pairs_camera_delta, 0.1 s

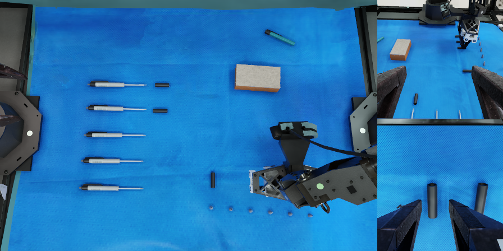R 202 119 746, -1 6 100, 100 -3 1, 27. L -269 -45 503, 100 4 6, -2 96 -27, 63. Camera 769, 1 -24 -97

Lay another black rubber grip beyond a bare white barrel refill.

R: position x=-1 y=+2 z=+6 rotation rx=-0.2 ry=-0.1 rz=+0.0 grip=+1 | L: rotation rx=+0.1 ry=+0.0 rz=+0.0
